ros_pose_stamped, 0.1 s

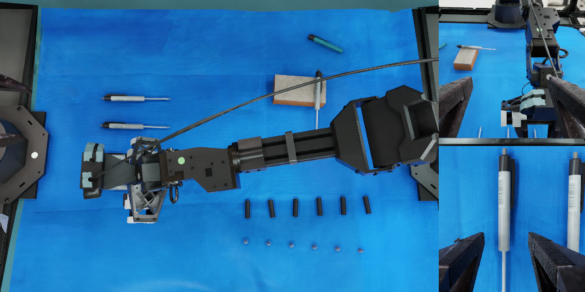R -66 187 25, -1 49 -87, 100 2 0, 37. L -5 286 289, -2 -100 -6, -100 1 4, 63. Camera -167 20 769, 24 -1 -97, 0 -100 1
right_pose: {position: {x: -0.0665, y: 0.1872, z: 0.0246}, orientation: {x: -0.679, y: -0.690, z: -0.175, w: 0.179}}
right_gripper: {position: 0.0368}
left_pose: {position: {x: -0.0051, y: 0.2862, z: 0.2894}, orientation: {x: 0.520, y: -0.510, z: 0.472, w: 0.497}}
left_gripper: {position: 0.0634}

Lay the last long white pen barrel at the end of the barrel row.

right_pose: {position: {x: -0.0512, y: 0.1513, z: 0.0630}, orientation: {x: -0.731, y: -0.630, z: -0.197, w: 0.173}}
right_gripper: {position: 0.0285}
left_pose: {position: {x: -0.0051, y: 0.2862, z: 0.2892}, orientation: {x: 0.520, y: -0.510, z: 0.472, w: 0.497}}
